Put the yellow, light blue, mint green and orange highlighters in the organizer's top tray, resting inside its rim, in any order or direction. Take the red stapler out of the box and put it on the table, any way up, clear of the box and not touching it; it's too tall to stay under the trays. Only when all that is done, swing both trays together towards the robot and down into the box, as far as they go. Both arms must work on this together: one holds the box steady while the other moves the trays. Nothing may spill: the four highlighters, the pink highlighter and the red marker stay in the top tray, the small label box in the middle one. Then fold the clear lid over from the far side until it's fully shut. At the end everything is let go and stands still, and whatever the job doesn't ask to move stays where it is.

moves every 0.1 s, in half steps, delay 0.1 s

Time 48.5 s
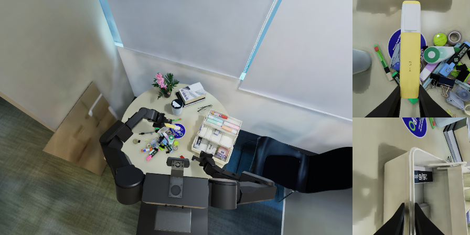C563 R547832349482560578532428562013e623773287 L487808391546589506474520406022e405760346

L631444510514514495490
L634458514512512495490
L630468520512510495490
L624480521510508497490
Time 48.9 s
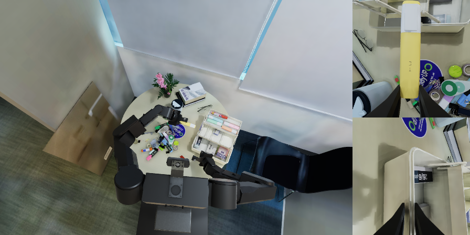C563 R547832349482560578532428562013e623773287 L513800392550586510467529410022e423759355

L624484521510506497490
L629482522512506497490
L626482521510508497490
L612498520508506497490
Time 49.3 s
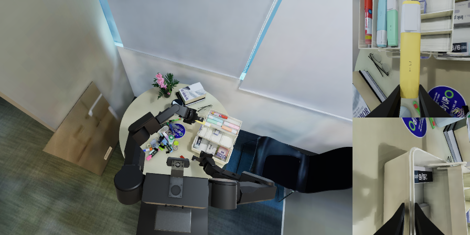C563 R547832349482560578532428562013e623773287 L539797394553584513463537415022e444757360

L597516523508502499490
L554538515
L521544510
L499526512
